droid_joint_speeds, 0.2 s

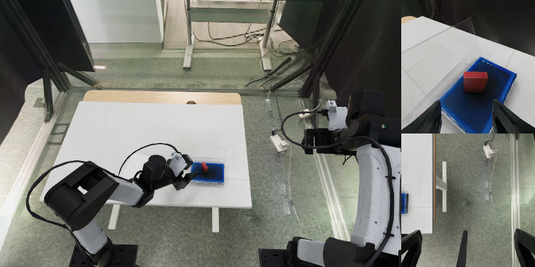R joints -12 77 97 -84 -6 -11, 274 -349 305, 45 1 -90, 1 -100 -1, 98. L joints -35 100 27 47 18 8, 302 34 69, 53 -74 -41, -81 -58 1, 54. Camera -109 -2 903, 57 1 -82, 3 -100 1

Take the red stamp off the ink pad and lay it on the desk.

[0.00, 0.00, 0.00, 0.00, 0.00, 0.00, 0.00, -0.03, 0.04, 0.02, 0.02, -0.03, -0.02, 0.46]
